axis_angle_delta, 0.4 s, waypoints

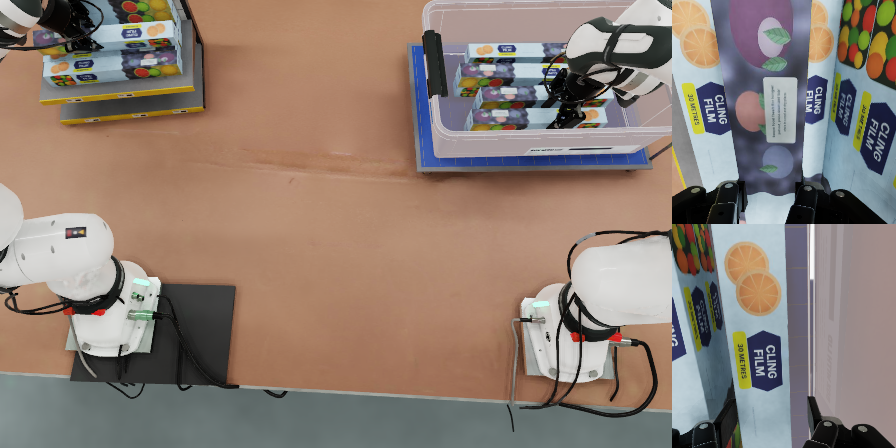R 453 -487 141, -9 20 -98, -100 -6 8, 62. L 579 621 200, 29 -25 -93, 95 16 25, 37. Camera -196 -1 1142, 33 1 -94, 5 -100 0

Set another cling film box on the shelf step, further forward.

right position: 0.5 0.2 -2.0; rotation: 0.03 -1.00 -0.01 0.9; gripper: 6.2
left position: 0.7 1.0 -1.3; rotation: 0.16 0.96 0.21 0.1; gripper: 0.0
